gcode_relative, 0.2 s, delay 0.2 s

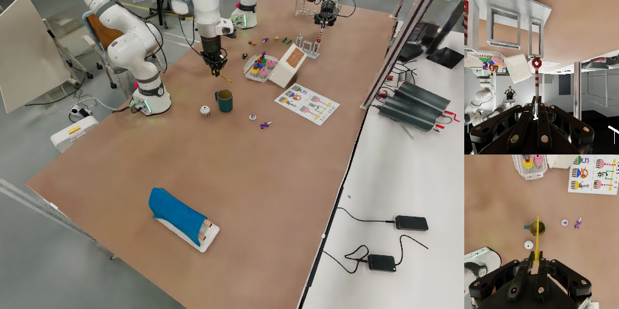R 338 -427 254, 3 3 -100, 99 -14 2, 17. L 596 336 192, 20 -97 -16, 98 20 0, 8. Camera 861 -1148 858, -32 50 -81, 86 50 -3

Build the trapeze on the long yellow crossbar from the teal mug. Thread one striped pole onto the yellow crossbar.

T1 G91 G1 X6.1 Y15.4 Z6.4 A1.7 B0.0 C0.3 S0.1
T2 G91 G1 X0.3 Y0.1 Z7.9 A0.0 B0.0 C0.0 S0.5
